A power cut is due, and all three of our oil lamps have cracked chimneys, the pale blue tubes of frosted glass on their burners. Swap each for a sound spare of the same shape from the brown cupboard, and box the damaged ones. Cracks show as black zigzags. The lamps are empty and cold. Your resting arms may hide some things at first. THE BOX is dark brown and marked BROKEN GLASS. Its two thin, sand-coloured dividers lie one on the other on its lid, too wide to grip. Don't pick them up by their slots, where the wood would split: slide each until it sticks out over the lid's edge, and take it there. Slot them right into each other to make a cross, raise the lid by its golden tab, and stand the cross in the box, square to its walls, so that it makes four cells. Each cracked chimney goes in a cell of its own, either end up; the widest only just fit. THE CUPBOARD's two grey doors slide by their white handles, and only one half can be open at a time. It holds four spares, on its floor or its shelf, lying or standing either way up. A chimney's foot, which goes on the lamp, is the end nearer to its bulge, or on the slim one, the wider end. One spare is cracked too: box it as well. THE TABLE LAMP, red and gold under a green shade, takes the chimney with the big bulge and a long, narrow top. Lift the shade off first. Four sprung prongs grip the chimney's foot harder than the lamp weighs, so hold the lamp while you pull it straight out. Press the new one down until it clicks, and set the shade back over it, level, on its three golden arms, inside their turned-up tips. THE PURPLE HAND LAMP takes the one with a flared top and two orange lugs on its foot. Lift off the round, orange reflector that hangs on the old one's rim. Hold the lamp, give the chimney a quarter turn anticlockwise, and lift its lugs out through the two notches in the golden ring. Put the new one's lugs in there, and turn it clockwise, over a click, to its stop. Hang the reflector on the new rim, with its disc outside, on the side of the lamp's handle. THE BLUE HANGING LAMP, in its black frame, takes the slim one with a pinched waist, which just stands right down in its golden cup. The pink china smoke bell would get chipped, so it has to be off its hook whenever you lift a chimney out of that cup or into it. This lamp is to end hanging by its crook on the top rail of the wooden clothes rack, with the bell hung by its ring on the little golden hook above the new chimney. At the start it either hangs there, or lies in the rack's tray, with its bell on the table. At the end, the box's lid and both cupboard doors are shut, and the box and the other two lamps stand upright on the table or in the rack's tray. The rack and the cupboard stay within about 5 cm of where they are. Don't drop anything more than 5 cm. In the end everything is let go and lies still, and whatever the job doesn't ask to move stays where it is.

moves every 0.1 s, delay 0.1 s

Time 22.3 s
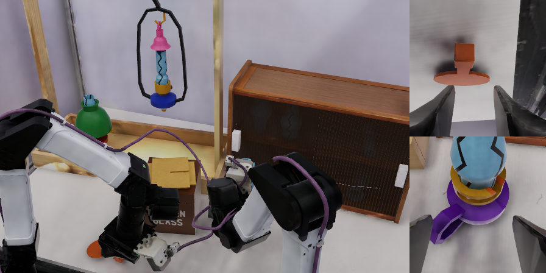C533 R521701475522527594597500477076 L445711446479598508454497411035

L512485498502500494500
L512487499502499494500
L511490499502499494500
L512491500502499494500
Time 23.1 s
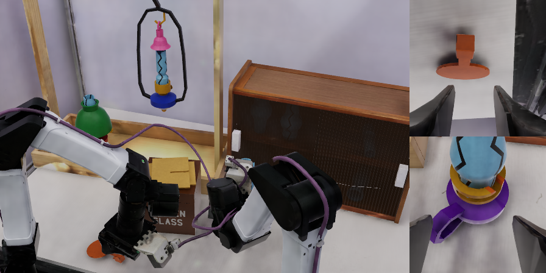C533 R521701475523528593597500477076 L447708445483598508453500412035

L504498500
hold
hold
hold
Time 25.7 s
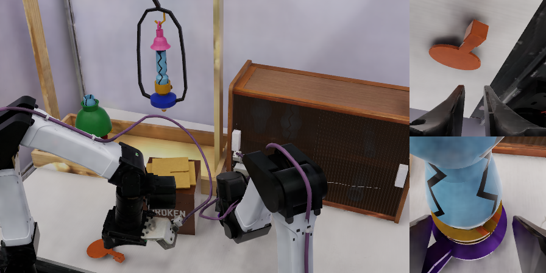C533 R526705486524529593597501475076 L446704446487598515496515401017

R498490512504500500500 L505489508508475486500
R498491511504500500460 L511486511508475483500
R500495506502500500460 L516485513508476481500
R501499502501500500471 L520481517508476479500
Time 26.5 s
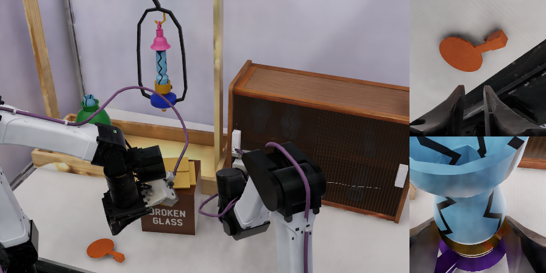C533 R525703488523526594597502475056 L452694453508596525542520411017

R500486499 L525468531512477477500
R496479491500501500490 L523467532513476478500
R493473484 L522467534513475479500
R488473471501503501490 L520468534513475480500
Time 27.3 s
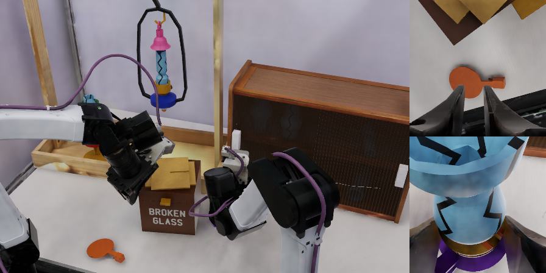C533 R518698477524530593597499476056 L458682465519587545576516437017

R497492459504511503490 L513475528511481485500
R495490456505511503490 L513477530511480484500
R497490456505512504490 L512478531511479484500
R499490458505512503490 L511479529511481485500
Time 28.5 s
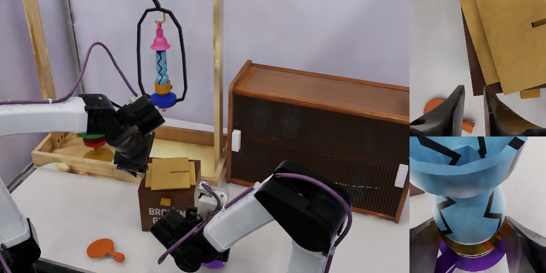C533 R505703448532534588593504465056 L461675480512575565598500482017

R513497494508507496490 L512492530510481487500
R512495495507505496490 L510493526509484489500
R512497495506504495490 L510493523509486490500
R511499495505503495490 L510492521509488491500
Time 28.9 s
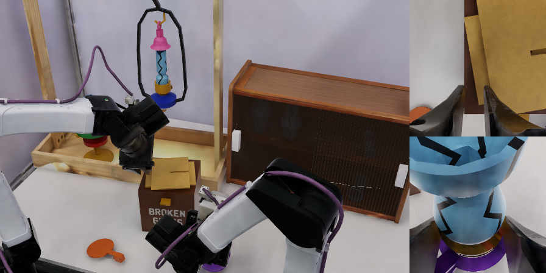C533 R506703448535532588592506462056 L462676483508572569600495494017

R511500495505503494490 L509494521509488491500
R511502495504502494490 L509496521508488492500
R511503495503502495490 L508496521508488492500
R511503494502502495490 L507496519508490493500
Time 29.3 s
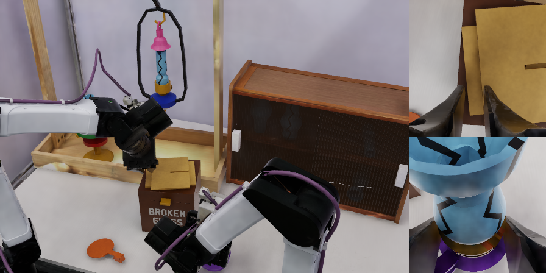C533 R506703448536530588592506461056 L464677485506570571600491500017

R511503494502502495490 L505494517507492494500
R511503493502502495490 L504492516507494495500
R511503493501501495490 L503493514506495496500
R511503493501501495490 L503493514506495496500
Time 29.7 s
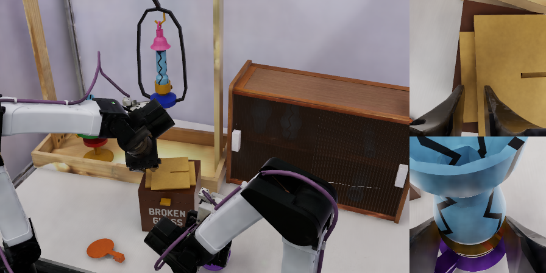C533 R506703448536529589592506460056 L464677486505569572599488504017

R511503493501501495490 L503493513506495497500
R511503493501501495490 L502494511505496497500
R510503494500501495490 L502496508503498498500
R510503495499500494490 L502496504
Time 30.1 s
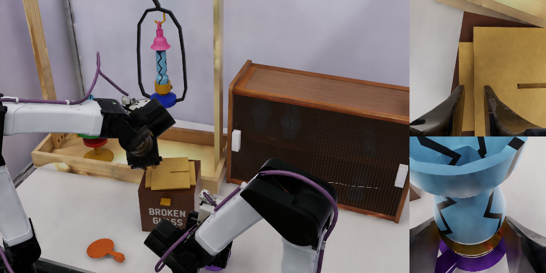C533 R506703447537527589591508460056 L465676489504566575599486507017

R509503496498500495490 L501498502
R508503497498500495490
R505503497498500497490
R503503498498500498490
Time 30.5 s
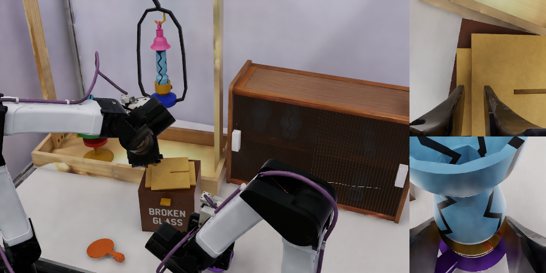C533 R508703447538526589591506459056 L465676490504565576599485507017

R502503499
R500502499
R499502500
R499502500
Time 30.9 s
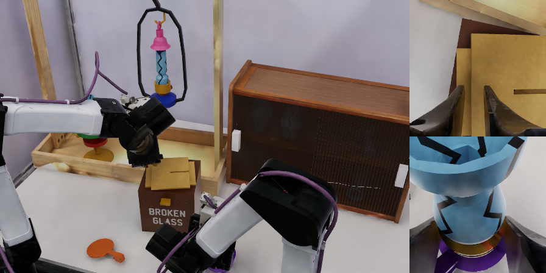C533 R509703447539525589591504459056 L465676490505565576599485507017

R499502500
R499502500
R499502500
R498502500
R498502500
R498502500
R498502500
R498502500498499500523
R498502500498499500523
R495499492499499500521
R490491486
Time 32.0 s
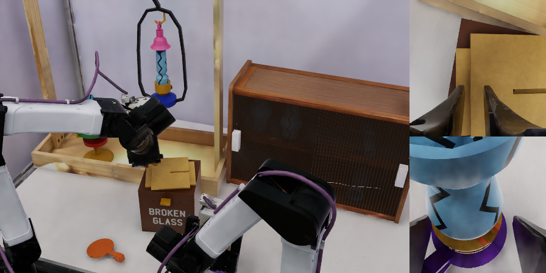C533 R510706445539529588592499460078 L465676490505565576599485507017

R484484479504500503500
R480480475504500504500
R484478477505501507500
R490477480505502509500
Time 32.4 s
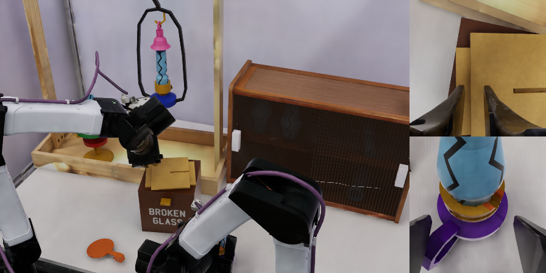C533 R504704438536530588593499462078 L465676490505566575599485507017

R492473487504503516460
R488470492504503521460
R483466495503503527460
R478461497503502532486
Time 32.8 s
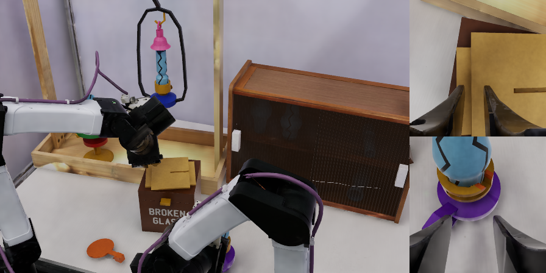C533 R503698433535536586590512458031 L465676489505566575599485507017

R477461498502502533491
R479463499500503533500
R480466500499503532500
R481467502498504532500
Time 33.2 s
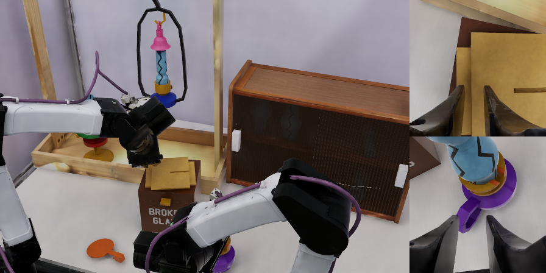C533 R499691431526547584583533455027 L465676489505566575599485507017

R481467504498504533500
R481466507498505534500
R480465509498505534500
R478463511499505534500
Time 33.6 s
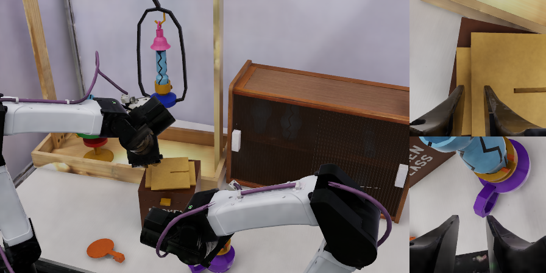C533 R497685431518558579571548448027 L465676489505566575599485507017

R477462514499505535500
R477461517500505536500
R477458520500505536500
R476455523502504537500
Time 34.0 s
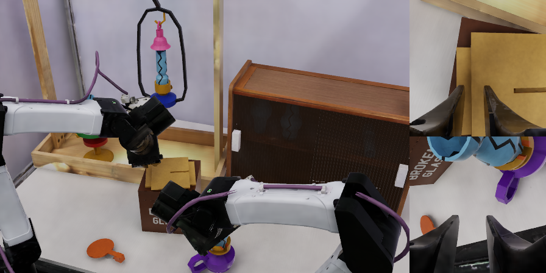C533 R496680434508567574553560440027 L465676489505566575599485507017

R474451528503503537500
R475450532505502538500
R476446539508500537500
R477442543511498537500
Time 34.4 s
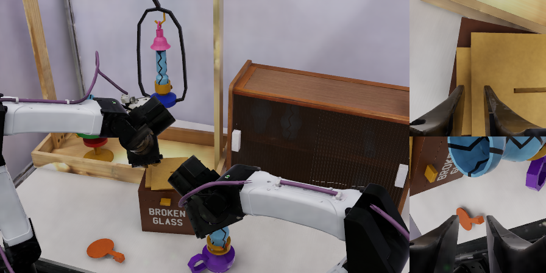C533 R494675441495570571530569434027 L465676489505566575599485507017

R479440548515496535500
R482439550518494533500
R483443543519494528500
R488448543521492524500
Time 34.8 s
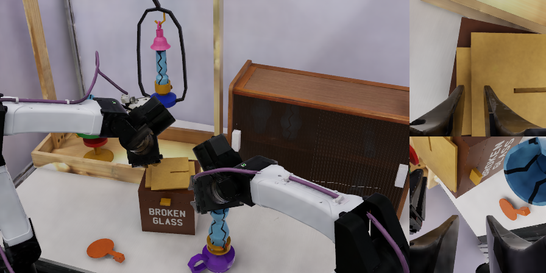C533 R494667453481565574511576436027 L465676489505566575599485507017

R492454545523491521500
R496460545523492518500
R502463547526491516500
R503462546529489515500
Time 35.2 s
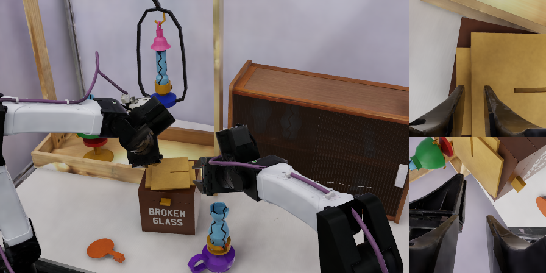C533 R496665465468553579500583444027 L465676489505566575599485507017

R504461542530489513500
R508466540533487510500
R508469537537485508500
R506468528534487506500
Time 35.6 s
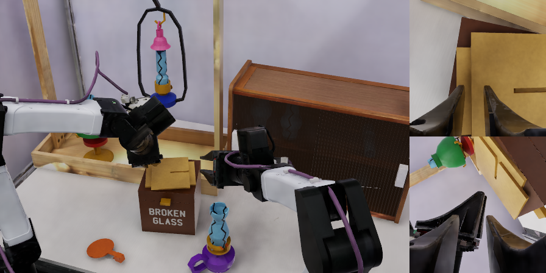C533 R501669477459540582495589454027 L465676489505566575599485507017

R507475522535486504500
R504477516538483503500
R503488510540480502500
R504500505539479501500
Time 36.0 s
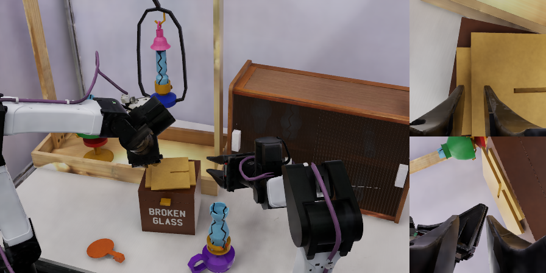C533 R504675482449528581496594465027 L465676489505566575599485507017

R498487498536482500500
R493477493536483500500
R492471491535485499500
R494478492532487499500
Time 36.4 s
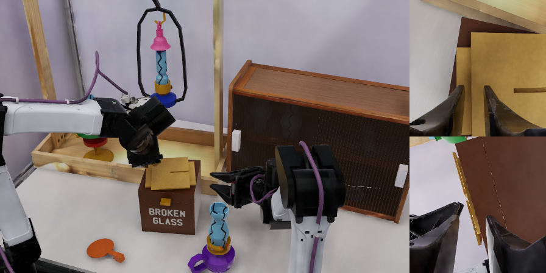C533 R503684480435514574497598480027 L465676489505566575599485507017

R497484493526490499500
R496483495524492499500
R494479497523494499500
R493479499522495499500
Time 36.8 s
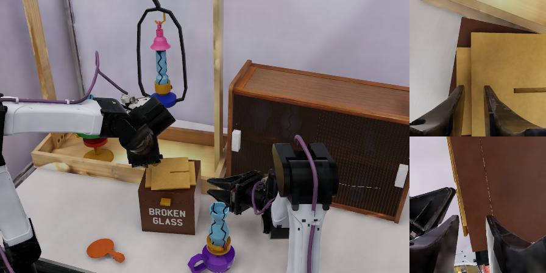C533 R502687479429509570497599485027 L465676489505566575599485507017

R493479500520496499500
R494476503519498499500
R493473507518499499500
R492471509518499499500
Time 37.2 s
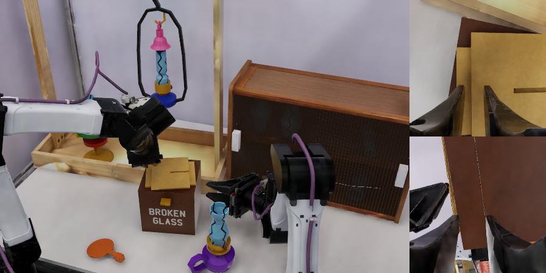C533 R502689478428507569497599487027 L465676489505566575599485507017

R490472511517499499500
R492472511517500499500
R494473509517500499500
R496474508516501499500
